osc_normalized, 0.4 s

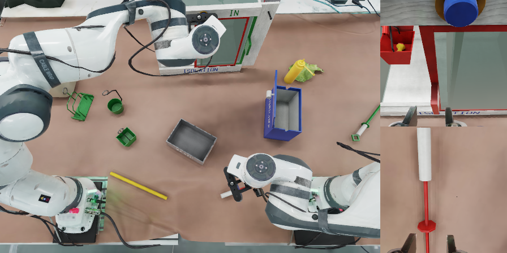R 50 -197 121, 2 -18 -98, 95 32 -3, 33. L 548 13 295, 60 4 -80, 6 -100 0, 29. Camera -50 34 1037, 33 1 -94, -1 -100 -1

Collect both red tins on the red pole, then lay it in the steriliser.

[-0.057, -0.020, -0.030, -0.001, 0.008, 0.021, 0.21, 0.002, 0.002, -0.001, 0.000, 0.000, 0.000, 0.29]
